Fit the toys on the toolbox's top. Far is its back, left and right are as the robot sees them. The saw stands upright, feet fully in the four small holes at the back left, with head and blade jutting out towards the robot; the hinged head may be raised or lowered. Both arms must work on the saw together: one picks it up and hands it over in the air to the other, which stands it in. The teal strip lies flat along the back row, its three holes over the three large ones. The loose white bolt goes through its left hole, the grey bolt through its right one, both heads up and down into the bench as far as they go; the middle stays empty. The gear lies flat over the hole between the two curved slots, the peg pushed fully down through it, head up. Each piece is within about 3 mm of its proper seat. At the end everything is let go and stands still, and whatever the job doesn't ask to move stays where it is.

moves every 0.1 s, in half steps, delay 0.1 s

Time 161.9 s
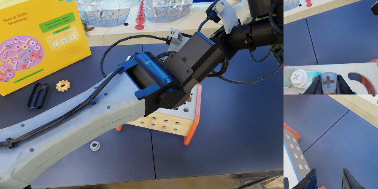C556 R540593360445568549567501574032 L516596339512563576597510476019

L510524521
L510524521
L510524521
L510524521
L509520517
L507508509
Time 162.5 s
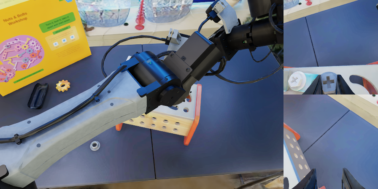C556 R540593360445568549567501574032 L516598341512564576597510477019

L506496502
L504492502
hold
hold
hold
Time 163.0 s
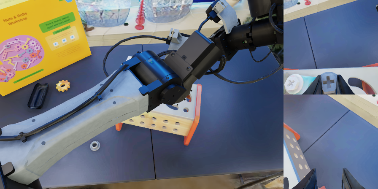C556 R540593360445568549567501574032 L517598342513564576597508476019

hold
L498506498
L498510498
L496516496
L495524494
L491528493496502506490
L491526491496502506490
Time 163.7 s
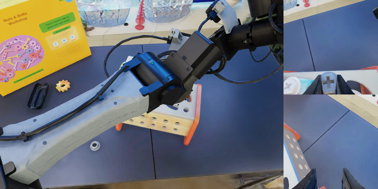C556 R540593360445568549567501574032 L518599342514563576597507476019

L491522491496502506490
L489514493
L491510493
L489510493
L491510493
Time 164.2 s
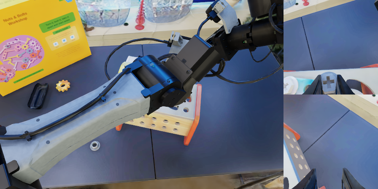C556 R540593360445568549567501574032 L519601342514564576597508475019

L490512495
L494506498
L496500500
L498500502
L500500502
L500502504
L499502508
L501502510
L501502512
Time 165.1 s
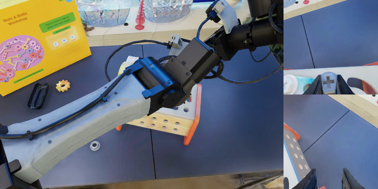C556 R540593360445568549567501574032 L518602342514565575596509475019

L501502514
L501502514
L501502512
L499502510
L499502508
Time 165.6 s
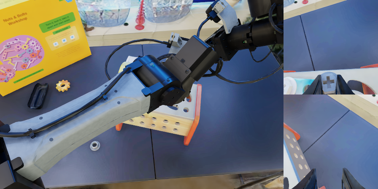C556 R540593360445568549567501574032 L519603343514565575596508475019

L499502508
L499502508
L498502506
hold
hold
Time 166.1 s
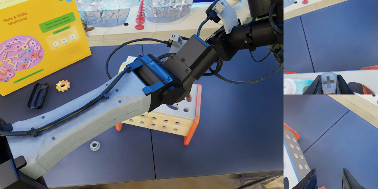C556 R540593360445568549567501574032 L519603344514565575596508475019

hold
L496498504
L495496508502496502490
L495500508
L495502508
L494502505
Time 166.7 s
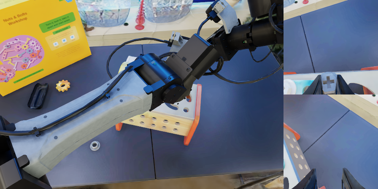C556 R540593360445568549567501574032 L519603344514565575596509475019

L494502505
L496504506
L496504506
L497506508502496498490
L497506508
L498508504504498498490
L498510500504498498490
L494512496504498496490
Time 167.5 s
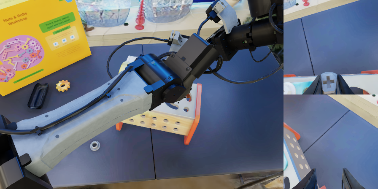C556 R540593360445568549567501574032 L519603346514563576597508476019

L493506489506500497490
L489494487509500493490
L489476485511502491490
L489464483511502489490
L490464481511502491490
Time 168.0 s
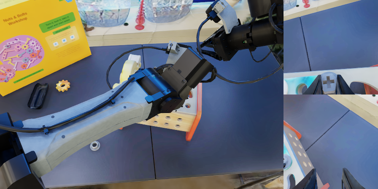C556 R540593360445568549567501574032 L519609347514560579597506477019

L490466481513500491490
L490466479513500491490
L490468479515500491490
L488470479515502491490
L490470479513502493490
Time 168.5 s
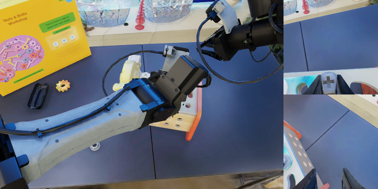C556 R540593360445568549567501574032 L519609346517553583598502478018

L490470479508502495490
L492470479506502499490
L492470479
L492470481
L492470481
